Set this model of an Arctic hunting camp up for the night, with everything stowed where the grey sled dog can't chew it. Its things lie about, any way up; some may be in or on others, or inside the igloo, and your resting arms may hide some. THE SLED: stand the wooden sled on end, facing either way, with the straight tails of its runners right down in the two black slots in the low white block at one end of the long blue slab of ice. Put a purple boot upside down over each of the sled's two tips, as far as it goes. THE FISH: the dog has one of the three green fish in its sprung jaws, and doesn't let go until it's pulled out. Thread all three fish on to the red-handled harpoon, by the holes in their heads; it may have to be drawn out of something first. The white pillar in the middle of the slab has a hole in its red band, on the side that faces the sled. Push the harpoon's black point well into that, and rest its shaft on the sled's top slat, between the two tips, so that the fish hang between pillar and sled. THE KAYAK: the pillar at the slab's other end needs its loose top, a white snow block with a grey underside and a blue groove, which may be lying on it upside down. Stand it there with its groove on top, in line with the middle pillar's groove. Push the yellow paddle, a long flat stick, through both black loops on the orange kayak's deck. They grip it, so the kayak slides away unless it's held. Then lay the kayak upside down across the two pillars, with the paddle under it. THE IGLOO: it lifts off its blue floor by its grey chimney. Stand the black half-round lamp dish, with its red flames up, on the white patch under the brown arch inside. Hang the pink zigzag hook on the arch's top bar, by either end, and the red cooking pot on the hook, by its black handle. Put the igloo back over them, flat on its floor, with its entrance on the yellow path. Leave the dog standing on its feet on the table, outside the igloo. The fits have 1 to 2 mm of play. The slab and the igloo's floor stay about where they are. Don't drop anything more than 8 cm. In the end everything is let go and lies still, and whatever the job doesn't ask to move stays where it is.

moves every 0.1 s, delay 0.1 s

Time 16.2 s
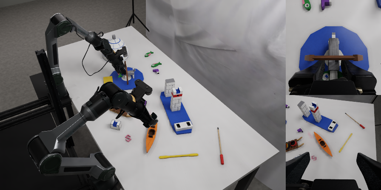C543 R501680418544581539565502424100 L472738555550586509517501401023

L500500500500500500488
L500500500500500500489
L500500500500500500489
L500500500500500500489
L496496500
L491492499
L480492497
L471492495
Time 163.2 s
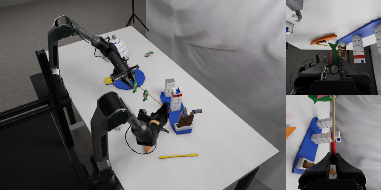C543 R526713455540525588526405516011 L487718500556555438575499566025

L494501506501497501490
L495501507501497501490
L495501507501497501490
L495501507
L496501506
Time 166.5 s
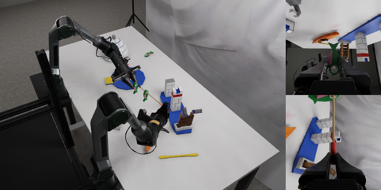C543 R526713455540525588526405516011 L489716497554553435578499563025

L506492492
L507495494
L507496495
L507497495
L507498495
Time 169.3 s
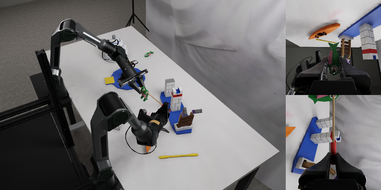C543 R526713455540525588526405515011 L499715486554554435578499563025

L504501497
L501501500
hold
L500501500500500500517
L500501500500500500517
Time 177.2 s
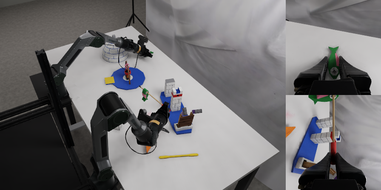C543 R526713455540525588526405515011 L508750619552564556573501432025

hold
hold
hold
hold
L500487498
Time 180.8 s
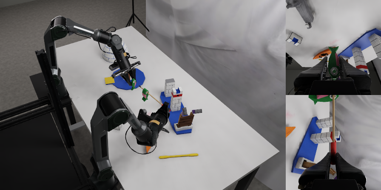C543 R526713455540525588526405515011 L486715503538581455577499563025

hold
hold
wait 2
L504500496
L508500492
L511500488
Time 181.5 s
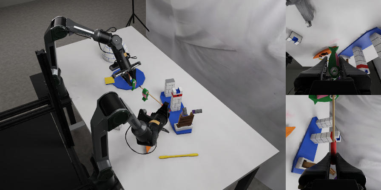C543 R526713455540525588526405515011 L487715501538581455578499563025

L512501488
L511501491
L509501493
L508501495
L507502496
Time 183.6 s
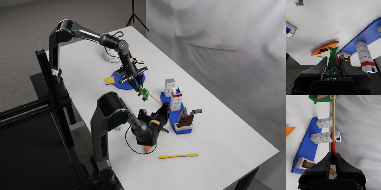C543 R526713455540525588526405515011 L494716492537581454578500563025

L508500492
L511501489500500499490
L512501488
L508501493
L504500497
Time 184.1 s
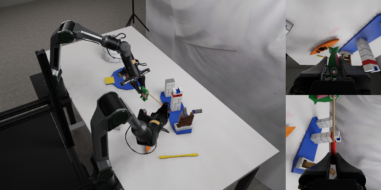C543 R526713455540525588526405516011 L498716488538580454578499562025

hold
hold
L501500500500500500517
L501500500500500500517
L501500500500500500511
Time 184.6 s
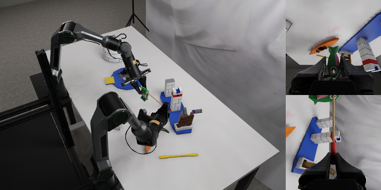C543 R526713455540525588526405516011 L498716488538580454578499563040

hold
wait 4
L494489507
L488478514
L482469520502503499500
L479464524504506498500
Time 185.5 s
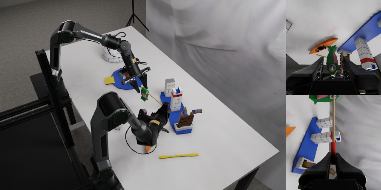C543 R526713455540525588526405516011 L497712491539580455578497563041

L481474526511516494500
L483484526518524491500
R508490492500504501490 L485493527523531490500
R516480484500507501490 L486496528524533489500
R525472476500511501490 L487497528525534490500
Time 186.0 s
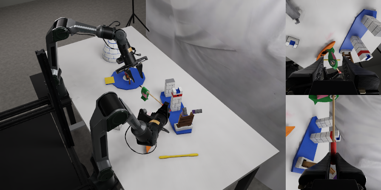C543 R527711453543525587527405514011 L492706502536586463591477535041

R531467472499513501490 L488497527525535491500
R534469469499514501490 L490497523525536492500
R537472467499516501490 L491498520525537493500
R539483464500517501490 L493500517525537494500
R541491462500518501490 L494501515525537495500
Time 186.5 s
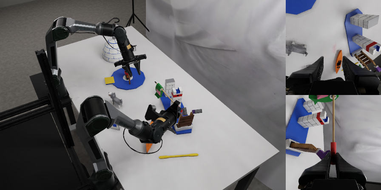C543 R540700441558526577530405510011 L489706511531592477591464479041

R529495473500513500490 L495501509517525498500
R517496485500508500490 L496500503509514500500
R509497494500504500490 L497500500503506501500
R507498496 L497501499501503501500
R507497497 L497501499
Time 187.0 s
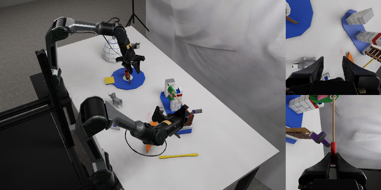C543 R545700435565527571532405508011 L489706514530594484583466456041

R507497497 L496501499
R505498497 L497501499
R503499498 L497501499
R502500499 L498500500
hold
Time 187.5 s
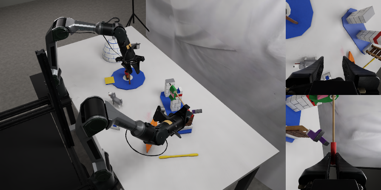C543 R547699434566527570531405507011 L489706513529594484583467454041

hold
hold
hold
R512508489500505500490 L501502502508511499500
R523516478500510500490 L503503505515523498500
R524521480500511500490 L506503505521532498500
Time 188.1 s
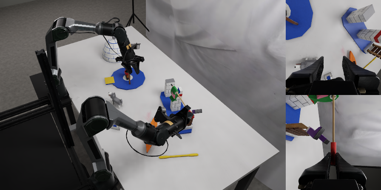C543 R552702430571528565532406506011 L488706514527595488574471440041

R519522488500509499490 L509503505523534498500
R508520501500504499490 L511503502524535498500
R500521510499501499490 L513502500524535498500
R494521517 L516501498524535499500
R492522519499499499490 L518500496523535498500
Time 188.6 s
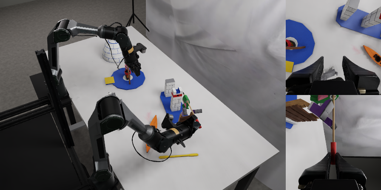C543 R556710429575529559533406505011 L492708514527596504538494408041

R493522517498499498490 L519498494523535499500
R494523514498499498490 L520497493523535499500
R493521515498499498490 L522496492524534499500
R492519517498499498490 L522495491524534499500
R493511513 L522494489524534499500
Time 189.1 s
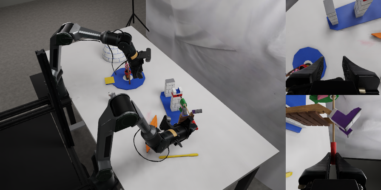C543 R555720435576530558531405508011 L497708511531593521489525404041

R494505507 L523492487524534499500
R495501504 L524491485525534499500
R495500503 L525490483525534499500
R495500503 L525488481525534500500
R495500503 L525487479526534500500
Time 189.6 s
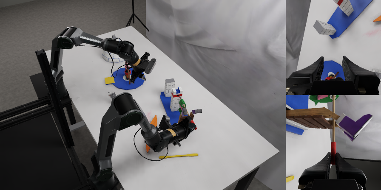C543 R554721436576530558531405509011 L505705504543583535443555439041

R495500503 L524486477526533500500
R497500502 L524486475527533500500
R498500501 L523485473527532500500
L523484471528531500500
L522483469528531500500
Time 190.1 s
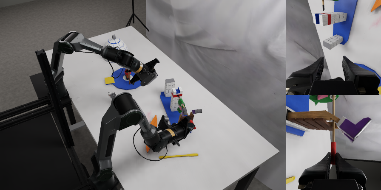C543 R553721437576529558530405509011 L512701496556572541425565489041

L521482467529530500500
L518483468527527500500
L516484469524524500500
L511489479515516499500
L508493488507508498500
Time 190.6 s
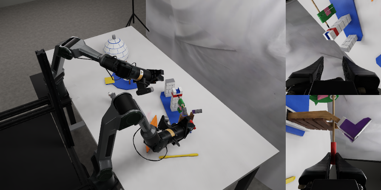C543 R553721437576529558530405509011 L517696484569559541428557539041

L505496495501503498500
L505498497
L504498497
L504498497
L504499498
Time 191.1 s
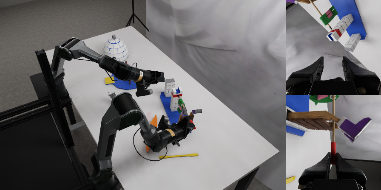C543 R553721437576529558530405509011 L518695483571558541429557542041

L503499499
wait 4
R499501500500500501490
R498501500499500502490
hold
hold
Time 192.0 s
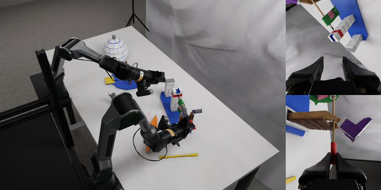C543 R553722436575531558531405509011 L519695483572557540430558542041

R499499502
R499498504
R499498505
R499498505
R500498504
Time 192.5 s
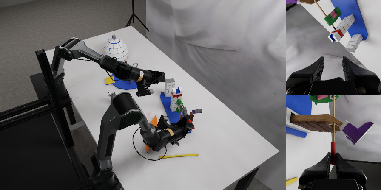C543 R552722438574531559532406510011 L519695483572557540430558542041

R501498504
R500498507
R500498509
R499498511
R499498512
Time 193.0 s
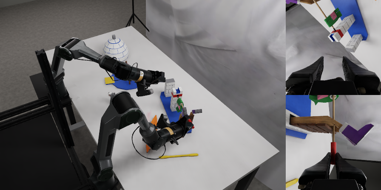C543 R552722440575531558532406508011 L519695483572557540430558542041

R500499509
R501500505
R501500503
R502500502
R502500502
R502500502
R502500501
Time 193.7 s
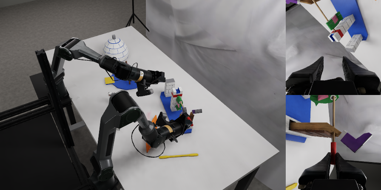C543 R551721442575531559532406509011 L519695483572557540430558542041

hold
hold
hold
hold
R500501502 L490513499493503505500
R499501504501500501490 L480527498486505511500
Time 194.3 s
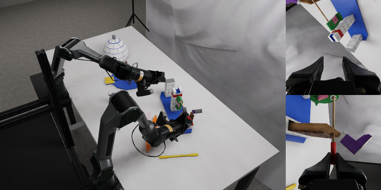C543 R551721442575531559532406510011 L518697483571560537429558540041

R499501505 L464540491476507515508
R499501504502499501490 L454545483469507517508
R499502503 L449541471463504515505
R500503502 L448536462460501512500
R500502502 L450530455459496509500
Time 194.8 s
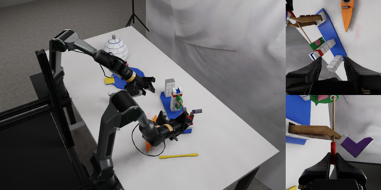C543 R551722443574531559532406509011 L499714475557582501419556517049

L453525451459492508500
L458521451461487507500
L460519450462483508500
R499500501501499500515 L462518453464479509500
R499500501501499500515 L464517459466476510500
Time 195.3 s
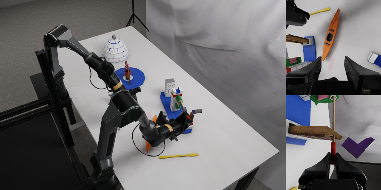C543 R551722444574531559533406508018 L483724457551581470414544472049

R500500500501500500511 L467517470469472510500
L468517478471470511500
R489496492 L471518492475467510500
R479493483 L472519501477465509500
R470490476 L473521515481462508500
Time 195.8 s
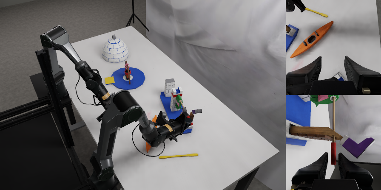C543 R549722442574531560533406508023 L471732451554576465430518431049

R469487473 L473522524485460508500
R479490481 L475520532490463506500
R489494490 L476518535493467505500
R496496496 L484510525497479502500
R497497497 L491504513498489501500
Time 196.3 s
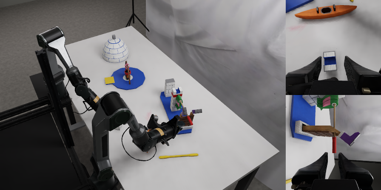C543 R542719436574531560533406508023 L462740461561577482470502405049

R498497497 L496499505499496500500
R498498497 L496499503
R498499497 L496499502
R499500498 L496500502
L496500502
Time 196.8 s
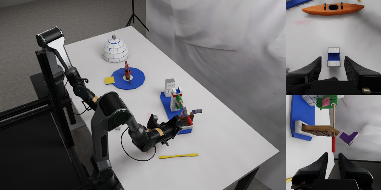C543 R541719436574531560533406508023 L462740462562577483473501404049

L498500501
hold
hold
hold
L505508499
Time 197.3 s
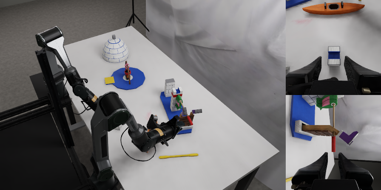C543 R541718436574530560533406508023 L461740462562577484473501404049

L510517498
L512522497
L514523496
L514516495
L512512496
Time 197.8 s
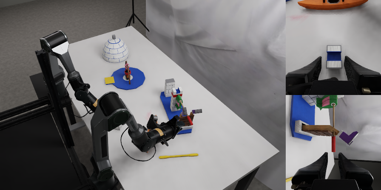C543 R541718436574530560533406508023 L464747461561577484473501404049

L509507497
L507504499
L506502499
L505501499
L505501500
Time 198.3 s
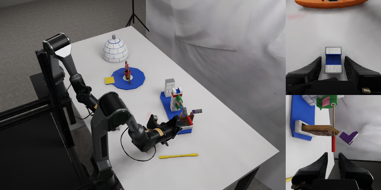C543 R541718436574530560532406508023 L465749461561577483473501404049

L505501500
L504501500
L502501499
hold
hold
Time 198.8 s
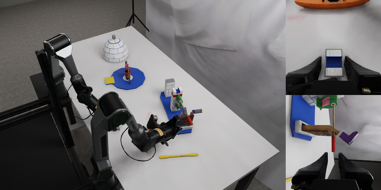C543 R541718436574530560532406508023 L466749461562577484473501404049

hold
hold
L500500500500500499469
L500500500500500499469
L499500500500500499483
L499500500500500500490
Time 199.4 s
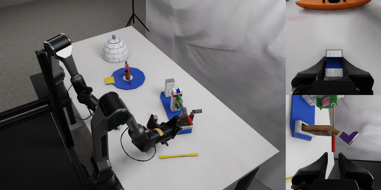C543 R541718436574530560532406508023 L467749461563576484474501403030

L499500501500500500490
L499501501500500500490
hold
hold
L498501501
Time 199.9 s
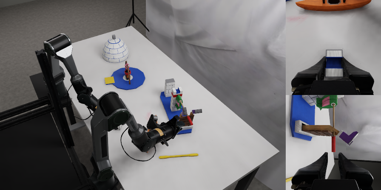C543 R541718436574530560532406508023 L467749461563576483474500403030

L498501501
hold
hold
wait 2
L502486499
L504472499499500501490
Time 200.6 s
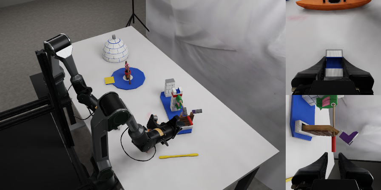C543 R541718436574530560532406508023 L466748461563576484474501403030

L520461498494500501490
L538456495487499501490
L554454506486497499490
L560454518487496497490
R488496507500500497500 L557457534491494499490
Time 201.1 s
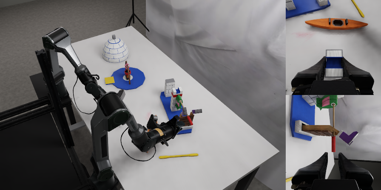C543 R541718436574530560532406508023 L481734464564574478478489403030

R476491513499500495500 L552460546494493503490
R469487530496502490500 L546464556498491504490
R470484541493505487500 L541467562502489504490
R483488553493506490500 L541472565505487503490
R497492561494507494500 L544476566506487503490
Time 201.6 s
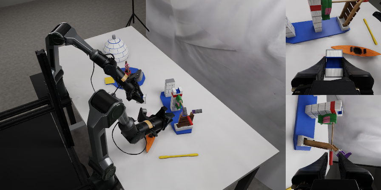C543 R529713450577524559520403513023 L502720485565575484492486401030

R502501568496505499500 L550483563507486503490
R499509571496502503500 L554487562507485503490
R496515547496504505500 L558493556508485502490
R494517523497506507500 L560498553508485502490
R498515480498511506500 L552502545506486501490
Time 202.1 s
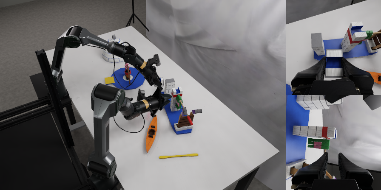C543 R530713473581524554520403514023 L526717508564576504512495401030

R502512451498513504500 L543504540505488501490
R503508433498514502500 L524502526504492500490
R504502426500515500500 L510498515502495500490
R502500435501514500500 L502495508
R501499445501512500500 L501493505
